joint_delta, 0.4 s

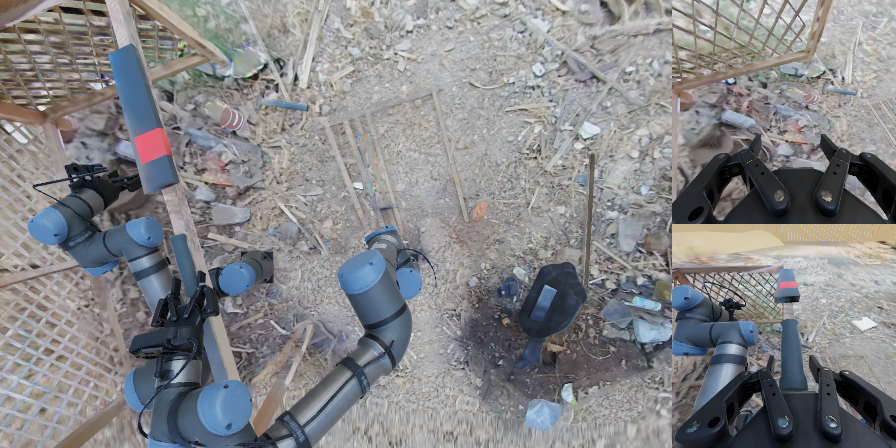R joints 27 -98 -37 -151 37 109, 124 201 691, 79 22 -58, 27 -96 0, 55. L joints 108 -113 106 -110 -98 16, 376 530 431, 48 1 -88, 0 -100 -1, 88. Camera 301 -201 1341, -8 12 -99, 0 -99 -12

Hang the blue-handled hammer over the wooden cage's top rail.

R500491521487500500503
